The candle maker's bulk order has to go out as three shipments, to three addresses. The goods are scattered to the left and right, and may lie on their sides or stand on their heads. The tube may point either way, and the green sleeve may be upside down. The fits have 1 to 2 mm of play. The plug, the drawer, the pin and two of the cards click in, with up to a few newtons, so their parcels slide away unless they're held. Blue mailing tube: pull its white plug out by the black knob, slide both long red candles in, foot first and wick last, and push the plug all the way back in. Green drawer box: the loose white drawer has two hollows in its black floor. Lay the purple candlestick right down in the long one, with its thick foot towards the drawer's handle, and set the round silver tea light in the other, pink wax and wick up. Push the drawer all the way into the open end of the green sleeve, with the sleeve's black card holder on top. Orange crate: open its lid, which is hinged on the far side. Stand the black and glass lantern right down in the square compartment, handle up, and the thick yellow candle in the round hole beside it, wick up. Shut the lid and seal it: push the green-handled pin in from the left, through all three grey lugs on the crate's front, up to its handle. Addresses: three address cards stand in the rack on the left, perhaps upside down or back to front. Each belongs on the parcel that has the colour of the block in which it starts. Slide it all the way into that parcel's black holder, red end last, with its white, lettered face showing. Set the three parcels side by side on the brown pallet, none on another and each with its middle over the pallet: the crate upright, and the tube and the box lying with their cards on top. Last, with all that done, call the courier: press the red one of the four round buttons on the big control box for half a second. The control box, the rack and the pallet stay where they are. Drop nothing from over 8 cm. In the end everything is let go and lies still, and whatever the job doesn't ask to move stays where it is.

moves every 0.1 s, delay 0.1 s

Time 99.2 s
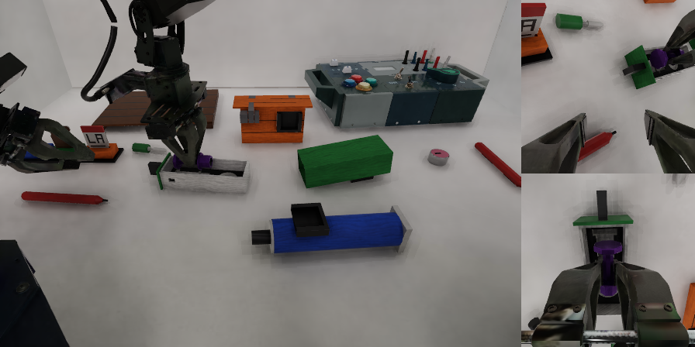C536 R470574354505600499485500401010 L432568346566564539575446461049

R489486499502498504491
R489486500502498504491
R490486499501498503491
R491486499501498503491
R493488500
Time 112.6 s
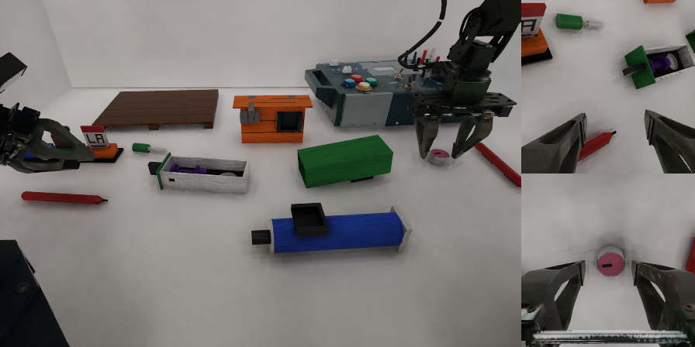C536 R580580367500600500400500501052 L432568346566564539575446461049

R500500501500500500468
R500485500500500500481
R501470500500500500490
R485455500501501500490
R470448500502502500490
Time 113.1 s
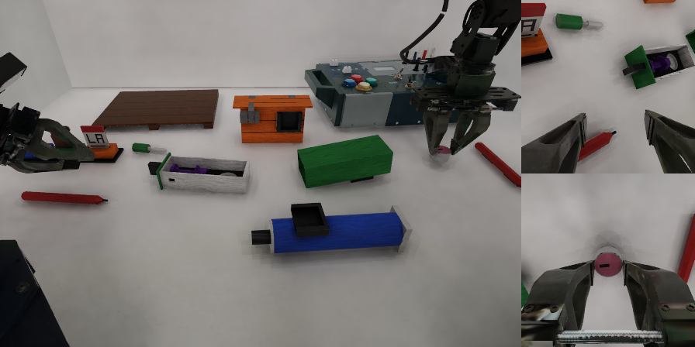C536 R580575366500600498400501502031 L432568346566564539575446461049

R459458498
R455468498
R457476498502499500490
R468481502
R468484502
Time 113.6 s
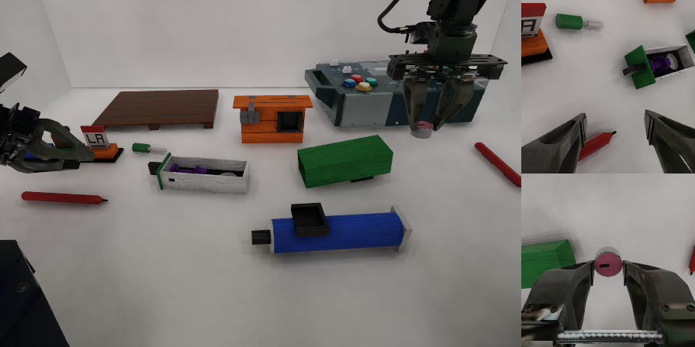C536 R563563362501600497400501505031 L432568346566564539575446461049

R464484502503500501490
R457483500503500501490
R466484502503499501490
R465486501
R462487501503500501490
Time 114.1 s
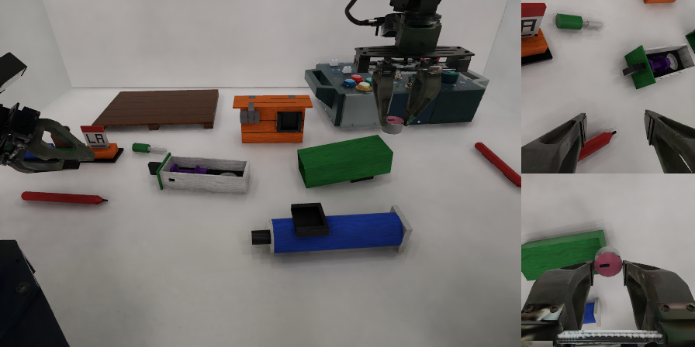C536 R550559361502600497400502507031 L432568346566564539575446461049

R455486499
R465490499
R465493498501499501490
R462495498
R455494497501500500490
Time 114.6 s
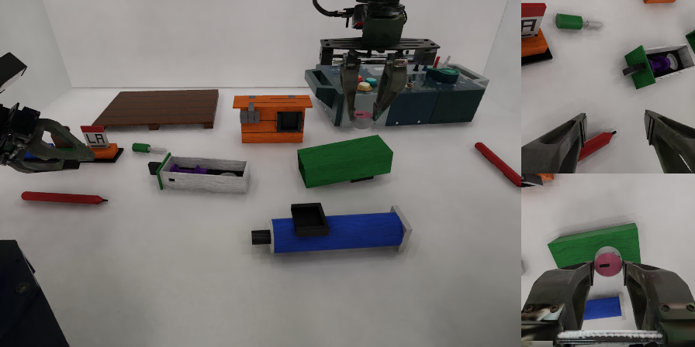C536 R536557359501600499400501508031 L432568346566564539575446461049

R464495498
R464496497
R462497497501500501490
R455497496
R464496497
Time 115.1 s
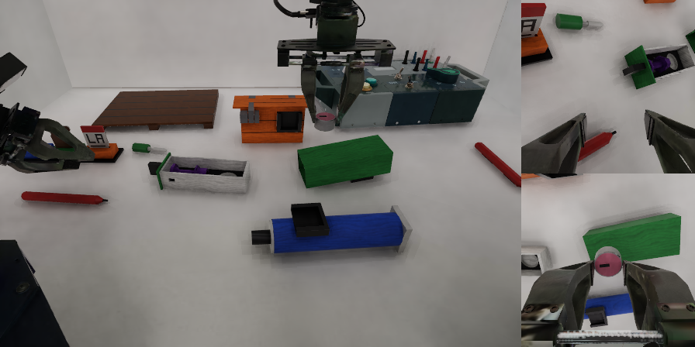C536 R520557357502600499401502510031 L432568346566564539575446461049

R464498496
R461500497
R454500495501500501490
R464499495
R464501496
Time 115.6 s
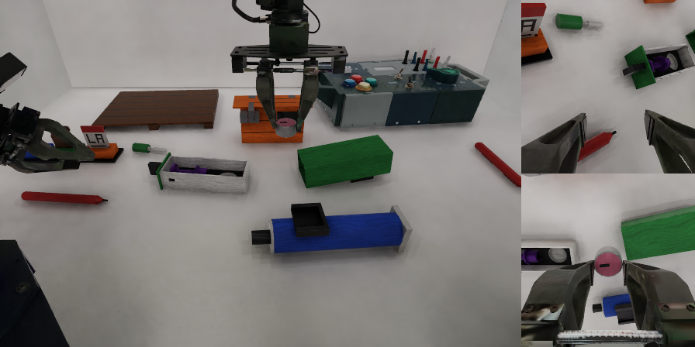C536 R507558355502600498401502511031 L432568346566564539575446461049

R461504496
R458506495501500501490
R465503495
R472506496
R478508498
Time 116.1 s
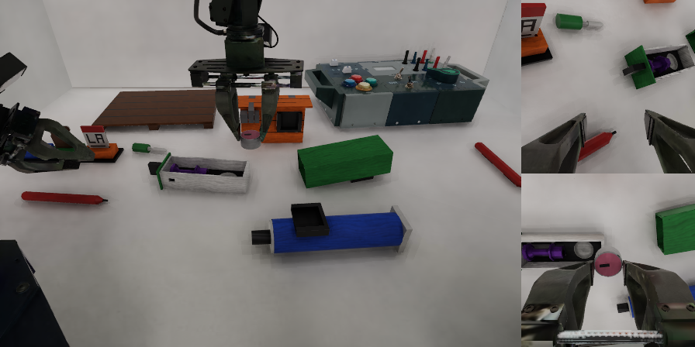C536 R493563352503600498401503512031 L432568346566564539575446461049

R481509499502500502490
R481506499
R483503500
R485502500
R487501500
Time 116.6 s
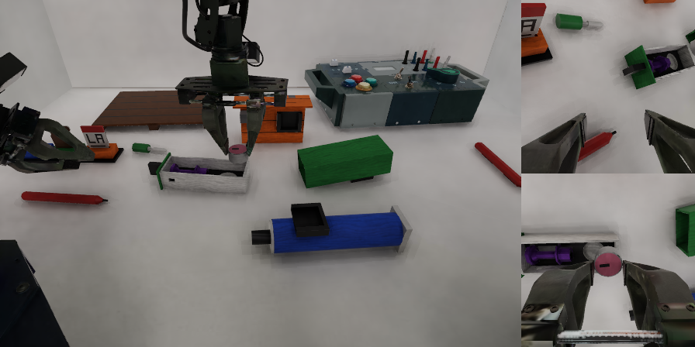C536 R490568352502600499401502513031 L432568346566564539575446461049

R486500500
R486500499
R486500500
R488496501
R490495500
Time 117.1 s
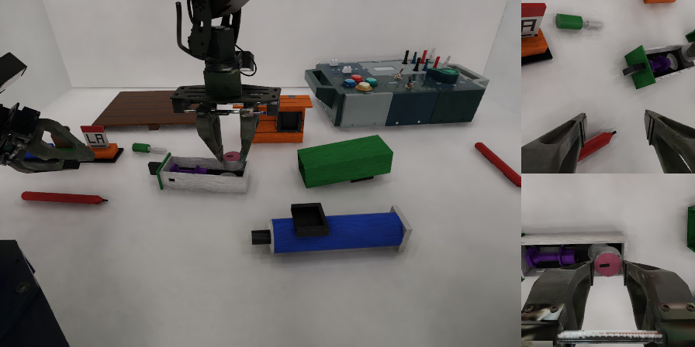C536 R487571351502600499401503513031 L432568346566564539575446461049

R492493501
R491493500
R492493501
R492493501
R493495500
R495496500
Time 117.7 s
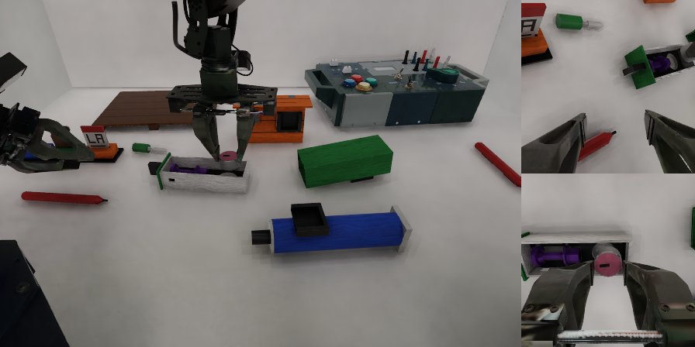C536 R486571351502600499401502512031 L432568346566564539575446461049

R498497501
R499497502
R500498501
hold
R501498501
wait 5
R501502498499501500490
R502504495
R502508496
R503511497
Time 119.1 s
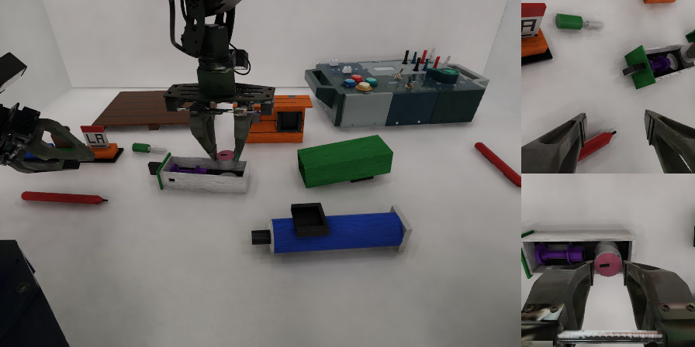C536 R485570351501600500401501512031 L432568346566564539575446461049

R502510497
R502511496
R503513497
R503514496
R503517497
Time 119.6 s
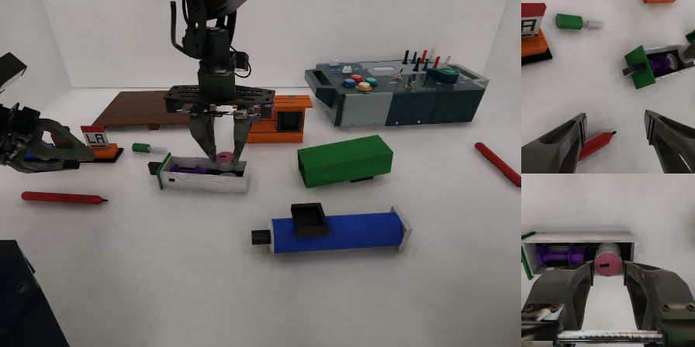C536 R484571351499600501401499512031 L432568346566564539575446461049

R501518498
R501516498
R501512499
R500510498
R500509499
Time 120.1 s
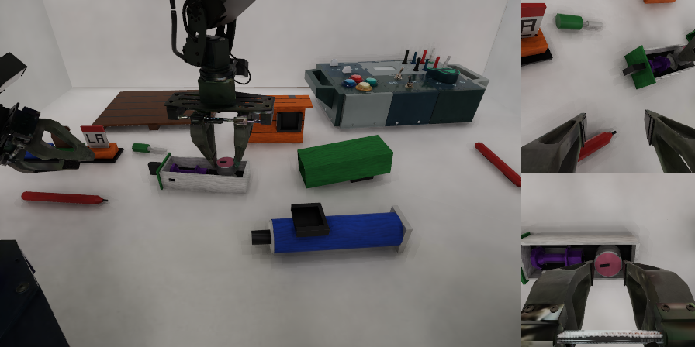C536 R485574351500600500401500512031 L432568346566564539575446461049

R500507499
R500504499
R500503499
R500500500
hold
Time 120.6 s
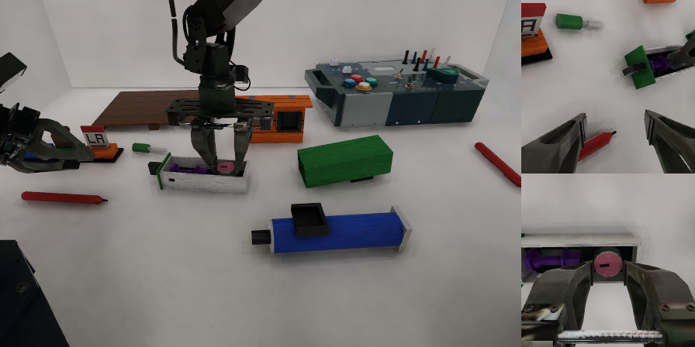C536 R485576351501600499401501513031 L432568346566564539575446461049

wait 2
R501502499
hold
R500502500
R500503499
R501504499
R500504500
R501504500
R501504499
R501505500
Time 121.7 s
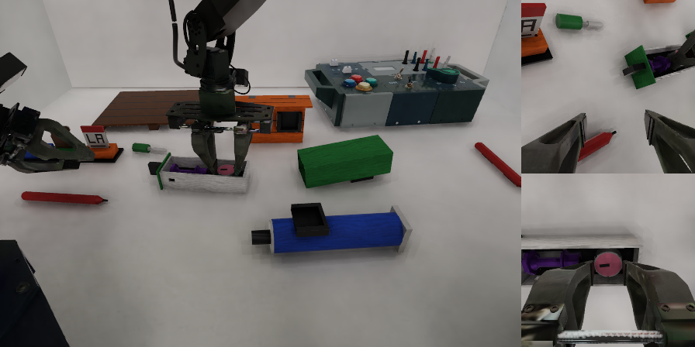C536 R485577351501600499401501513031 L432568346566564539575446461049

R501506500
R500505500
R500503500
hold
hold
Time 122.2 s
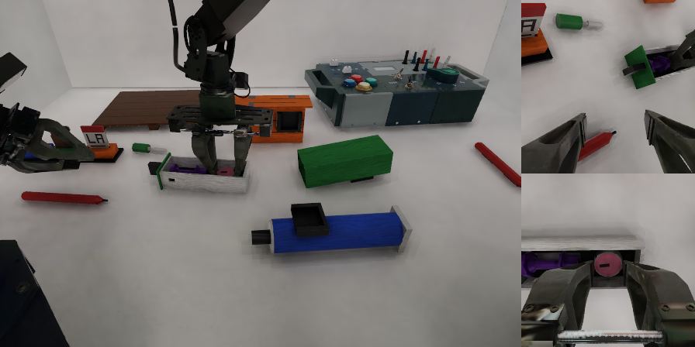C536 R484579351501600499401501513031 L432568346566564539575446461049

R501502500
R501502500
hold
hold
R500500500
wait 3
R500501499500500500514 L499497500496505506500
R500501500500500500508 L498494500492509512500
R499490502 L497491505492512518500
R498479503501500501500 L497491507493513520500
R496473503 L496492507494512521500
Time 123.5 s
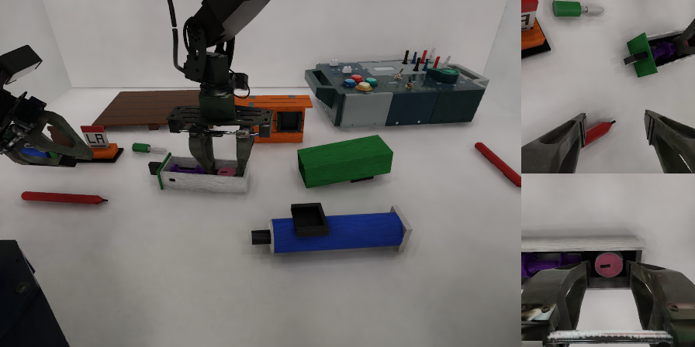C536 R485579351502600499401502513039 L432566345560576525578451460049

R495466505502500503500 L494492509495510522500
R495464503502500503500 L493492511497508523500
R496464502502500503500 L493492512498507524500
R496473502502500503500 L493491514500505525500
R496481502 L493491516502503525500
